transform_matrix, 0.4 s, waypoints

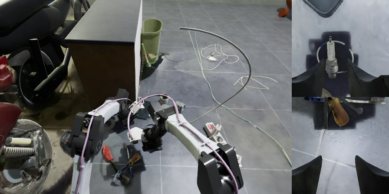R 277 -25 126, -15 49 -86, 94 34 3, 54. L 479 107 22, 28 -33 -90, -85 -52 -7, 34. Camera -44 -3 821, 68 0 -74, 3 -100 3
right matrix: -0.307 0.939 -0.151 0.277 0.804 0.341 0.487 -0.025 0.509 0.028 -0.860 0.126; gripper: 0.054
left matrix: 0.446 -0.849 0.282 0.479 -0.784 -0.523 -0.334 0.107 0.431 -0.072 -0.899 0.022; gripper: 0.034

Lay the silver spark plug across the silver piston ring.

right matrix: -0.549 0.775 -0.313 0.273 0.649 0.631 0.425 0.019 0.527 0.030 -0.849 0.095; gripper: 0.052
